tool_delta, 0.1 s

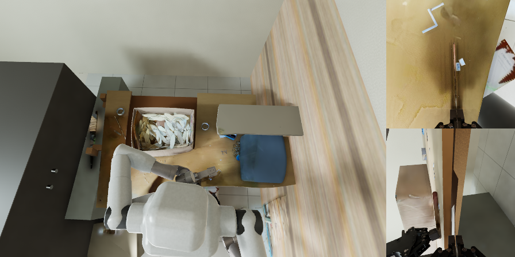R 113 1211 39, -31 19 93, 0 98 -20, 2. L 28 1192 117, 31 95 3, 31 -7 -95, 0. Camera 1204, -1 93 37, 100 1 0

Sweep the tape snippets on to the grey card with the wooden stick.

R500500500500500500498 L500503500497498509499
